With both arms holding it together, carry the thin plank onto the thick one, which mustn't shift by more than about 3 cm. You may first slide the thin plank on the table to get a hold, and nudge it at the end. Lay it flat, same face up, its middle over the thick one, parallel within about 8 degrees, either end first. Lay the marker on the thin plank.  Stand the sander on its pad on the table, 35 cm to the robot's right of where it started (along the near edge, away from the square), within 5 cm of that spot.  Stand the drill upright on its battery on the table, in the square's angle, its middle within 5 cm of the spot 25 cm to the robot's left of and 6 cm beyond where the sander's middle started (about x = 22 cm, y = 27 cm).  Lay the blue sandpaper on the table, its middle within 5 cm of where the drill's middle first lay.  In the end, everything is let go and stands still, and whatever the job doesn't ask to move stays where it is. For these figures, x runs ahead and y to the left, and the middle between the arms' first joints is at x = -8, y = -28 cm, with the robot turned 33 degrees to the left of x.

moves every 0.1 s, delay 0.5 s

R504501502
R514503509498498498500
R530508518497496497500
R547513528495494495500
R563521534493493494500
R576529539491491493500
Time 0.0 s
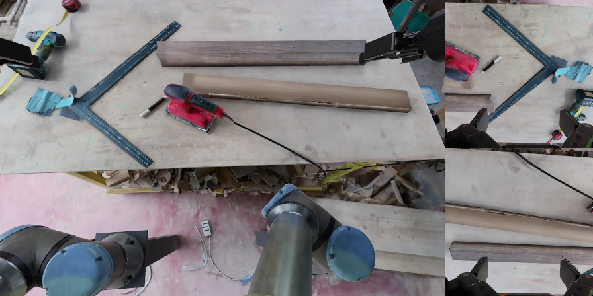C569 R584587333494588547400498491087 L405586322498587549400501493088

R586540542490489492500
R594551542490488493500
R599563540489487493500
R602574535488486494500
R600585529487485495500
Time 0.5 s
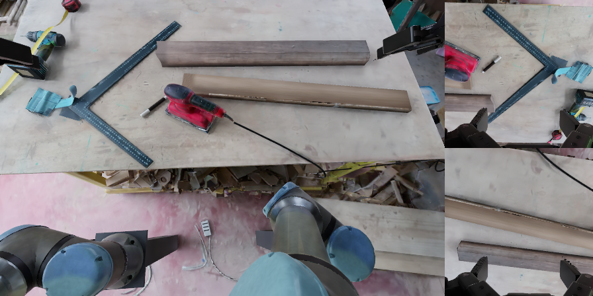C569 R602593343496591541402504483087 L405586322498587549400501493088

R596593522488485496500
R588597515488485497500
R579598508489486498500
R568595502490487499500
R556587497491488500500
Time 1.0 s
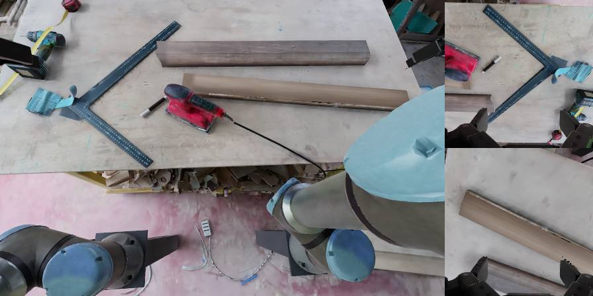C569 R645620362500597524408509462087 L405586322498587549400501493088

R544573495493490500500
R532556494495493500500
R519535495497496500500
R509516498
R503504500
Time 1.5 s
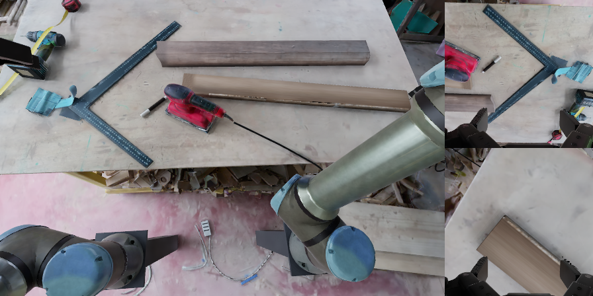C569 R681664367500600506419504441087 L405586322498587549400501493088

hold
hold
hold
L501501501500501500500
L505503505499504502500
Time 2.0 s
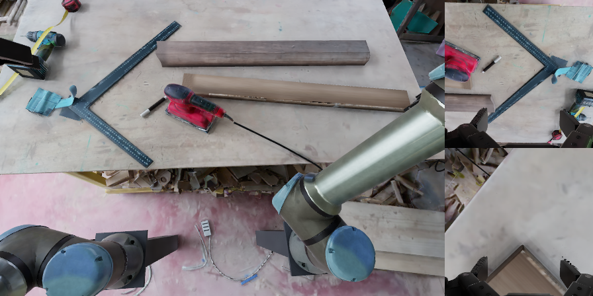C569 R692683365500600500425500434087 L405586322498587549400501493088

L510507511498509504500
L516511517496513506500
L521514521495518507500
L528518525494522508500
L533522528494526509500
L538526530493528510500
L541530530493531511500
L545534530493534511500
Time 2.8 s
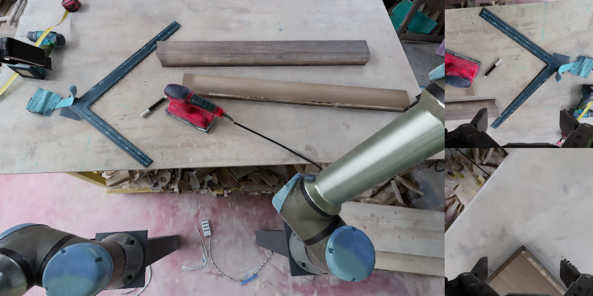C569 R692683365500600500425500434087 L408589327499589546400496505088

L548537528493536511500
L551540527492537510500
L552543524492537510500
L553545522492538509500
L553547518492538508500
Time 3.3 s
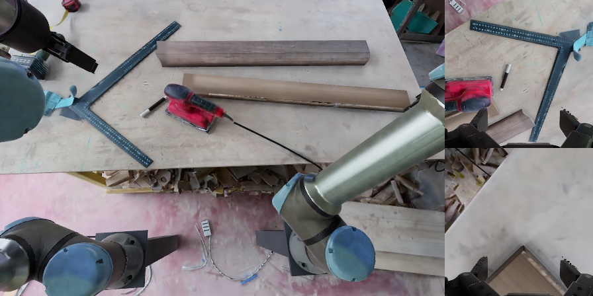C569 R692683365500600500425500434087 L424600339502593535413484548088

L552547514492537507500
L550548510493536507500
L548546507493535506500
L544545505493532505500
L540542502494529504500
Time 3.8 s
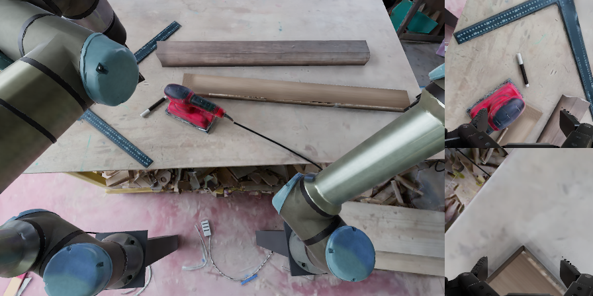C569 R692683365500600500425500434087 L447620351504598521458483589088

L535538500495526503500
L530533499495523502500
L524527499496518502500
L518520499497513501500
L511512499498508501500
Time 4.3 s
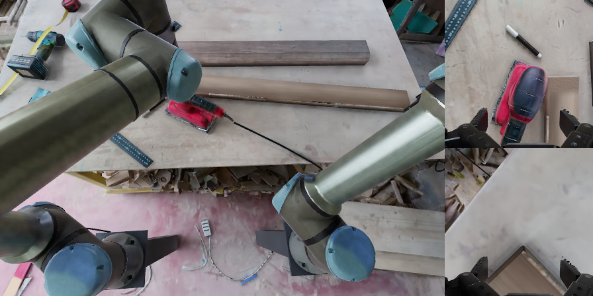C569 R692683365500600500425500434087 L469641354502600507513493599087

L505505500499504500500
L502501500
hold
hold
hold
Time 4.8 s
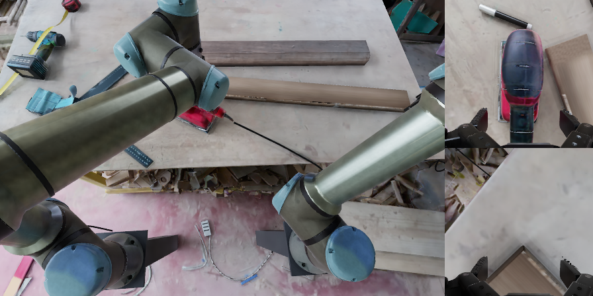C569 R692683365500600500425500434087 L480654354500600500543500590087

L501506499500499500487
L501512499500499500487
L501517499500498500487
L500515499
L501515499
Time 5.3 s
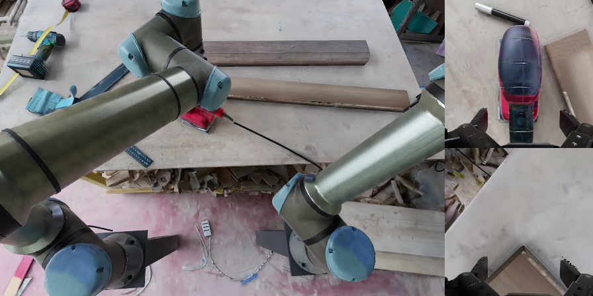C569 R692683365500600500425500434087 L481655354500600500544500590087

L501516499
L501518499
L501518498
L501513498
L500509499
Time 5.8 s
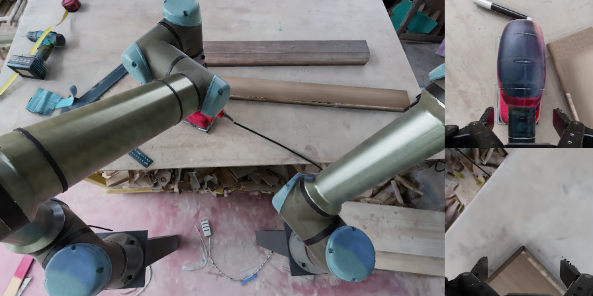C569 R692683365500600500425500434087 L481660354500600500542500591074

L500505500
L500506500
L500506500
L500504500
L500502500
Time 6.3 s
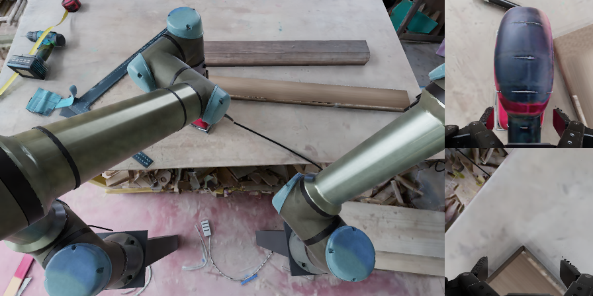C569 R692683365500600500425500434087 L482666353500600500542500591074

L500501500500499500460
L500501500500499500460
L500501500500500500460
L500501500500500501460
L500500500500500501460
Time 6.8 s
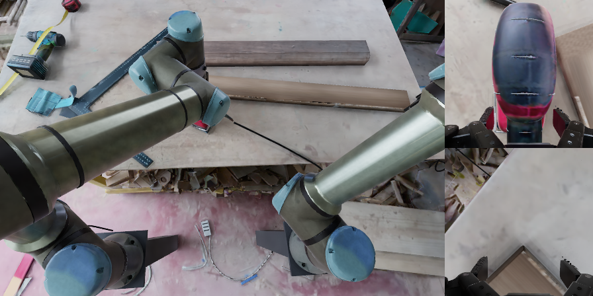C569 R692683365500600500425500434087 L482668353500600500542500591074

L499500500500500500460
L499500500500500500460
hold
hold
hold
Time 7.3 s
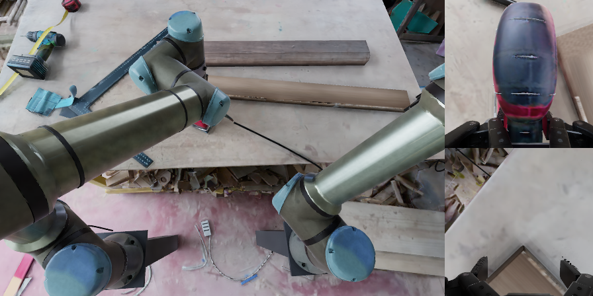C569 R692683365500600500425500434087 L482668353500600500542500591044

hold
L499494500
L499488500
L500483500
L502479502
L501486502
L501485502
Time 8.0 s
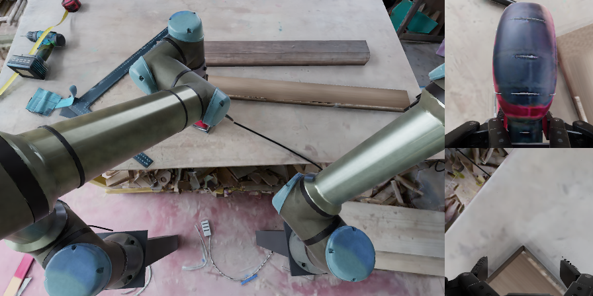C569 R692683365500600500425500434087 L482668353500600500542500591044

L500485502
L501479502
L501480502
L501485502
L500492502
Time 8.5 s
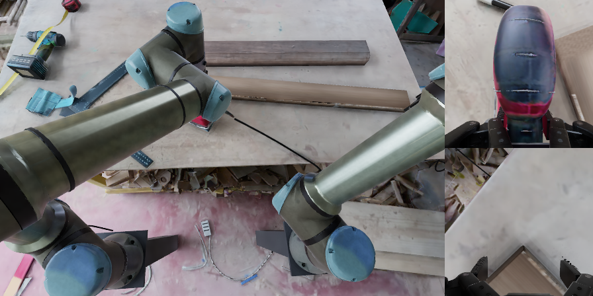C569 R692683365500600500425500434087 L481663353500600499542501591044

L500496502
L501496502
L501496502
L501496502
L500497501
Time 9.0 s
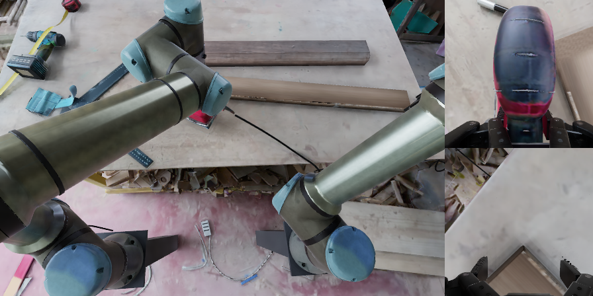C569 R692683365500600500425500434087 L481657353499600499542501591044

hold
hold
hold
hold
L507499502
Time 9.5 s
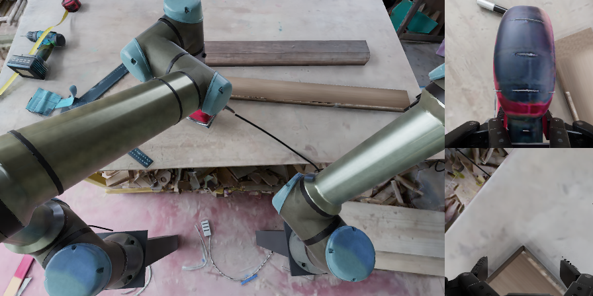C569 R692683365500600500425500434087 L482657353500600500542500591044

L525498508500497500490
L551497516500494500490
L577498521499490500490
L596500520499488500490
L610504515499486500490
L616508507500486500490
L616511499500486500490
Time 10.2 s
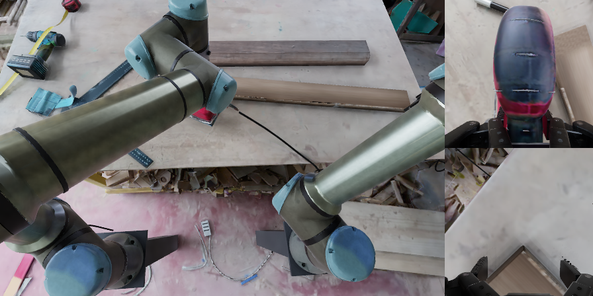C569 R692683365500600500425500434087 L487655355500600500540500592044

L608514491500487500490
L593515487500489500490
L572514486499492500490
L544510489499495501490
L519506494
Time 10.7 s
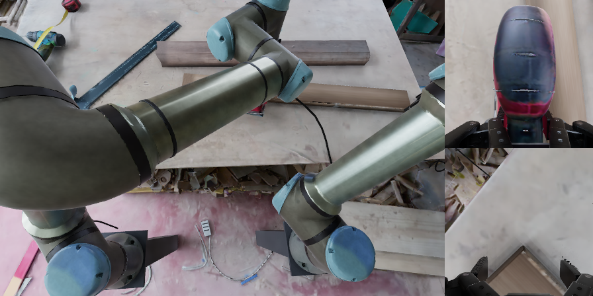C569 R692683365500600500425500434087 L533655362500600500521500598044

L504504498
L499503500
L500502500
L500501500
hold
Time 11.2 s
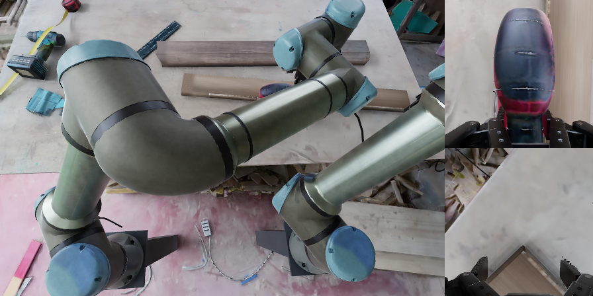C569 R692683365500600500425500434087 L568660357500600500507500600044

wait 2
L499507500
L499513500
L500517500
L501514500
L500510500
L499508499
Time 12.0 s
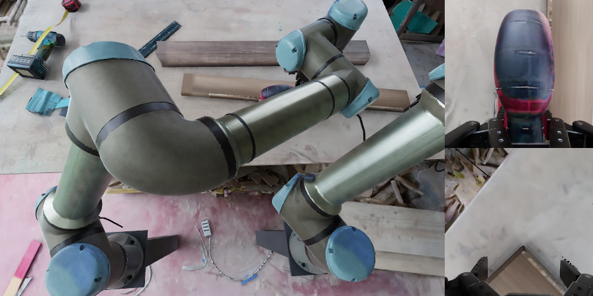C569 R692683365500600500425500434087 L568661357500600500507500600044

L499506500
L500506500
L500504500
L500503500
L499502499500500500525
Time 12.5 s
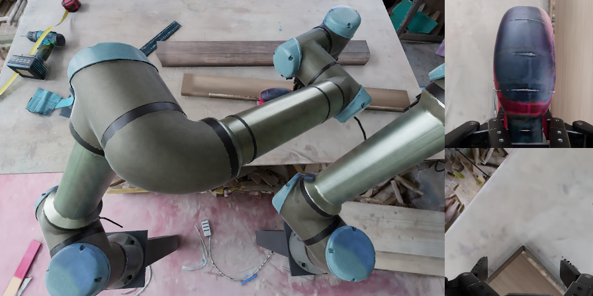C569 R692683365500600500425500434087 L568666358500600500507500600044

L499501499500500500525
L499501499500500500525
L500500500500500500521
L500500500500500500508
hold
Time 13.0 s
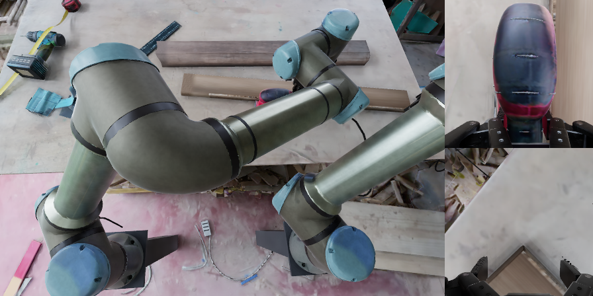C569 R692683365500600500425500434087 L568668358500600500507500600044

hold
hold
hold
hold
hold
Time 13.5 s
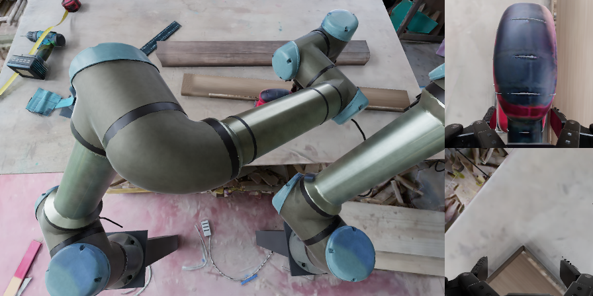C569 R692683365500600500425500434087 L568668357500600500507500600069

hold
L500494500500500500519
L500488500500500500519
L500482500500500500518
L501482500500500500506
L501484500
L501484500
L500483500
L500482500
L501483501
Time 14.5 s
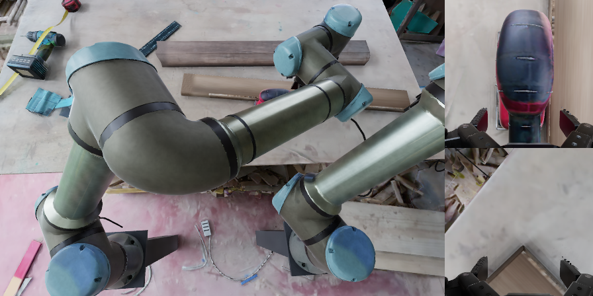C569 R692683365500600500425500434087 L568664357499600500507501600087

L501484501
L501490500
L500496500
hold
hold
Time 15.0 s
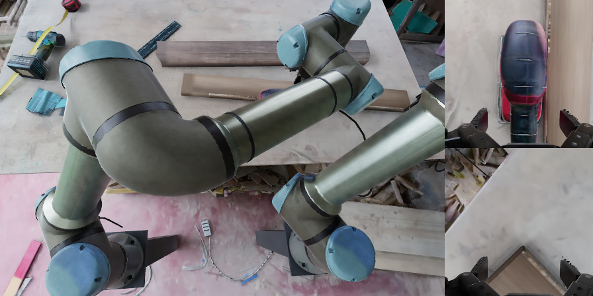C569 R692683365500600500425500434087 L568657357499600499507501600087

hold
L471499519500493499500
L416500550500480499500
L391500559500475499500
L428500537500483500500
L479499510500495500500
hold
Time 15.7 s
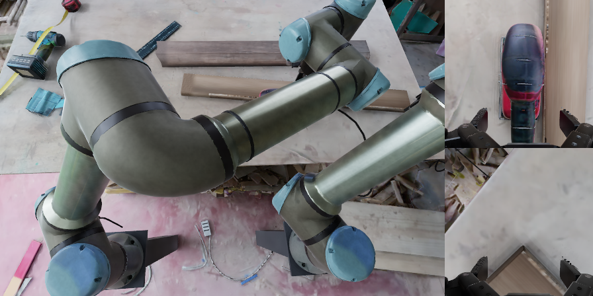C569 R692683365500600500425500434087 L567654358500600500506500600087

hold
L501502499
hold
hold
L490505504500498500500
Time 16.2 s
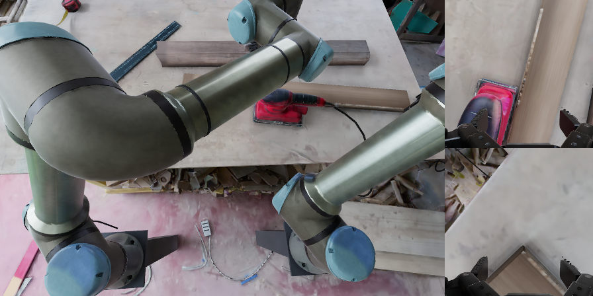C569 R692683365500600500425500434087 L539654373501600500483500599087

L465516514500492500500
L429531525500484500500
L397541529500477500500
L376547523500473500500
L370548512500472500500
L378543501501474500500
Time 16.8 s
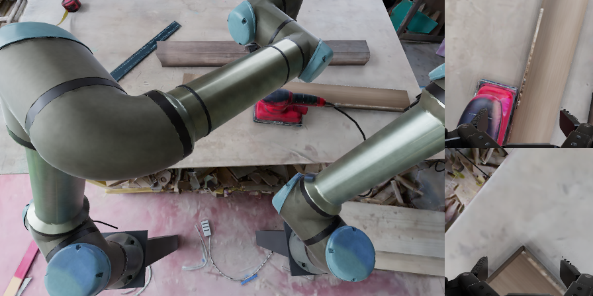C569 R692683365500600500425500434087 L537655374500600500482500598087

L400535494501478500500
L434521492501486500500
L470509496500493500500
L493500499
hold
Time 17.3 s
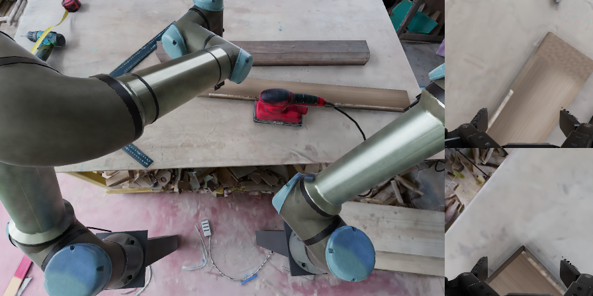C569 R692683365500600500425500434087 L482677383500600499444501583087

hold
hold
R500504499 L500504500
R500508499 L499508500
R500511499 L499511499
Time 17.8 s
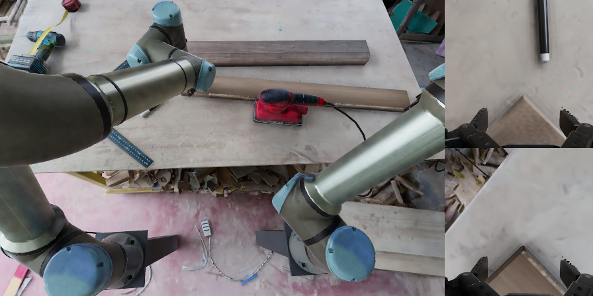C569 R692683365500600500425500434087 L466683381500600500434500575087

R500508500 L499508499
R500507499 L499508499
R500507499 L499508500
R500508499 L499509499
R499507499 L499508499
R499505499 L499506499
R499505499500500500482 L499506500500500500482
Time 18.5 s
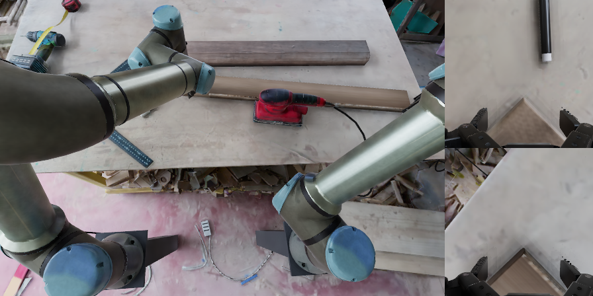C569 R692686365500600500425500434087 L466685381500600500434500575087

R500505500500500500482 L499506500500500500482
R500506499500500500483 L499507500500500500482
R500506499 L500506499
R500505499 L500505499
R500504500 L500504499
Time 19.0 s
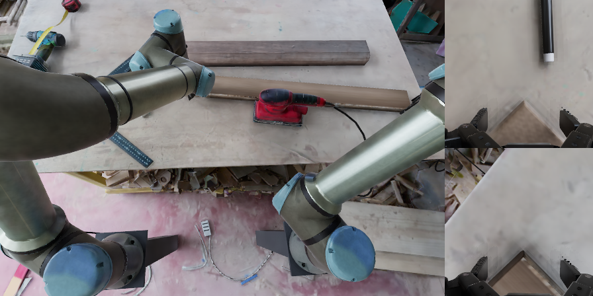C569 R692688365500600500425500434087 L466688380500600500434500575087

R499502501 L500503501
R499501502 L501502501
R498500503 L502501502
R498500503 L502501502
R498500503 L502501502
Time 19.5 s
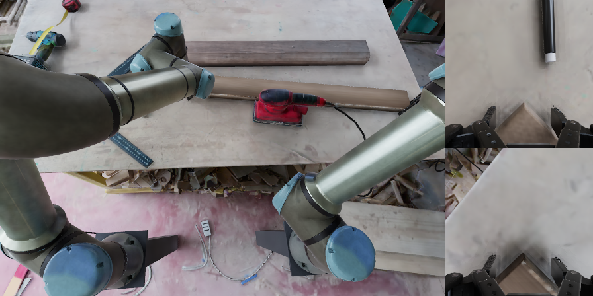C569 R692690365500600500425500434070 L466690380500600500434500575069

R499500503 L501501502
R498500503 L502500502
R498500503 L502501502
R498500503 L502501502
R497500502 L503501501
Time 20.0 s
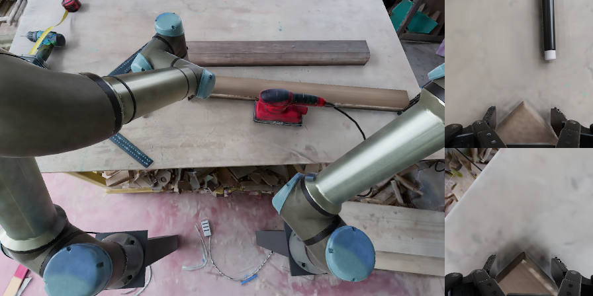C569 R691691365500600500425500434070 L466691381500600500434500575069

R497500502 L503500501
R497500502 L504500501
R497500502 L503500501
R497500502 L503500501
R497500502 L503500500
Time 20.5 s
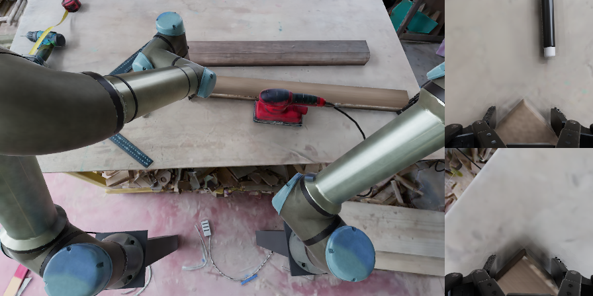C569 R691691366500600500425500434070 L467691382500600500434500575069

R497500501 L503500500
R497500501 L503500500
R497500501 L503500500
R497499502 L503500500
R497499502 L503500500
R497500501 L503500500
R497500502 L503500500
R497500502 L503500500
R497499502 L503500500
R497499502 L503500500
R497500502 L503500500
R497500502 L503500500
R497500502 L503500500
R497498501 L503499500
R496496502 L504497500
R496494502 L504495500
R496492502 L504492500
R497489502 L505488501
R497486502 L505485501
R497489503 L505488501
R497494502 L505492501
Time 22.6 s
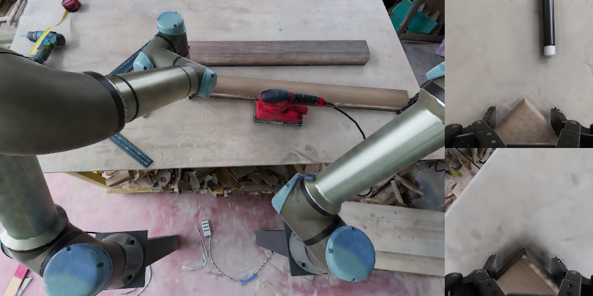C569 R691691366500600500424500435070 L467691382499600500434500575069

R497498502 L505496501
R497498502 L505497501
R497498502 L505497501
R497498502 L505497501
R497498502 L505497501
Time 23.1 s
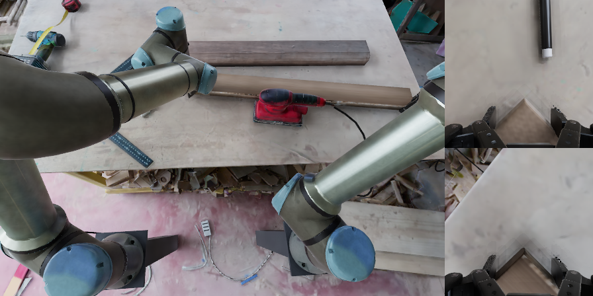C569 R690687366500600500424500435070 L467687382499600500434500575070

R497498502 L505497501
R497498502 L505497501
R497498502 L505497501
R497498502 L505497501
R497498502 L505497501
R497498502 L505497501
R495494506 L503493504
R493490510 L501488506
R491486514 L500485508
R491486514 L500485508
R493489511 L501488506
R492490511500498501500 L501488506500500499500
R492489512 L501487506
R491487514 L500485509
R491487513 L500486508501500499500
R492490511 L501488506
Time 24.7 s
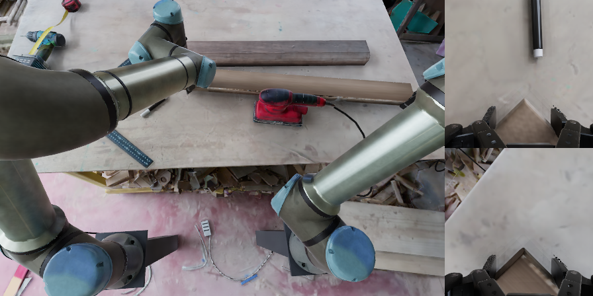C569 R689683370500600500424500435070 L465683384499600500433500575070

R492491513 L501490506
R490493515 L500491508500499499500
R489493517 L498491511
R489495517 L498493510
R489495517 L498494509
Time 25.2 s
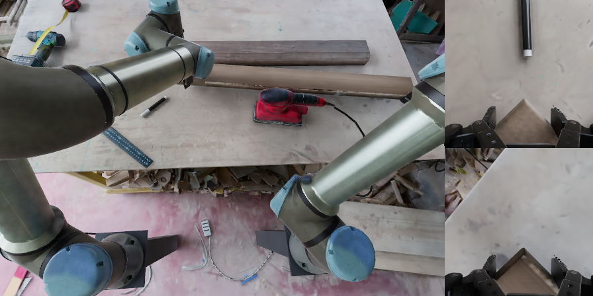C569 R687679374500600499425500434070 L463679387499600499433500574070

R491497514 L500495507
R490497513500499500500 L500496507500499499500
R490498514 L500497508
R489497517 L498496510
R489498516500498501500 L499496509
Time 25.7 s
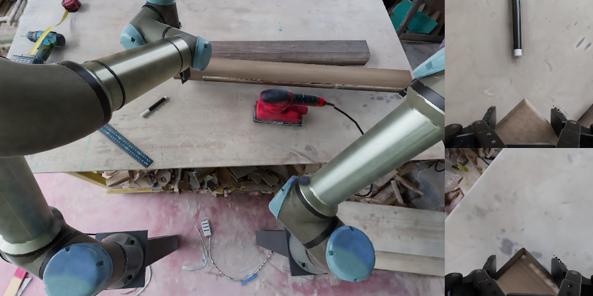C569 R685675380500600500425500434070 L461675391499600500432500573070

R489498516 L499497509501500499500
R489499517 L499499509
R488500518 L498499510500499499500
R488501518 L498499511
R488501517 L498499510
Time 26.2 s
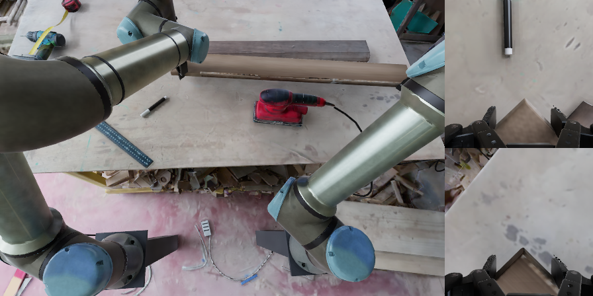C569 R682674385501600500425500433070 L458674394499600499431500572070

R489500518 L498499510501499499500
R488500518 L498499509
R490500514 L500499507
R490500513500498501500 L500499508
R490500514 L500499508
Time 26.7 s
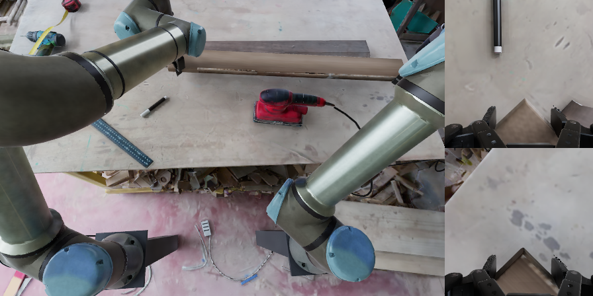C569 R679674392501600499426500433070 L455674399499600499430500571070

R488500518 L498499510500500499500
R488500518 L498499510
R488500518 L498499510500499499500
R488500517 L498499510
R488500517 L498499510
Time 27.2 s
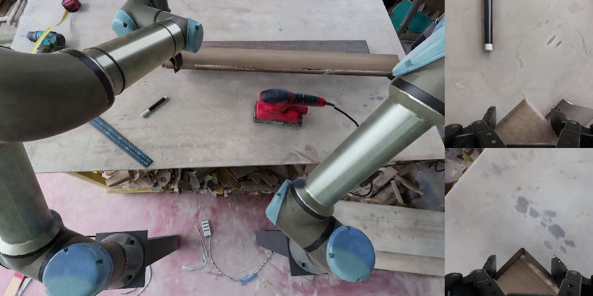C569 R677674398500600499427500432070 L453674402499600500429499570070

R490499513 L500499508
R490499514501499500500 L500499507500500499500
R489500515 L499499508
R488500518 L498499510500499499500
R488500518500498501500 L499499510
